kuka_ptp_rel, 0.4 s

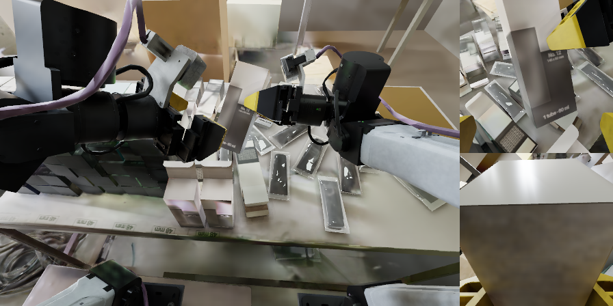R joints 11 82 50 25 -69 38, 324 -15 281, 19 98 -4, 69 -16 -71, 48. L joints -22 55 68 -47 17 11, 247 76 314, 62 -58 -54, -67 -74 1, 94. Camera -17 -1 550, 62 7 -78, 6 -100 -4

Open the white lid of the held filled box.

R: PTP_REL {A1 -0.95, A2 0.86, A3 1.13, A4 -9.67, A5 -3.30, A6 -24.20}
R: GRIP(43.9)
L: PTP_REL {A1 7.94, A2 11.20, A3 7.53, A4 -9.60, A5 15.97, A6 18.69}
L: GRIP(94.4)
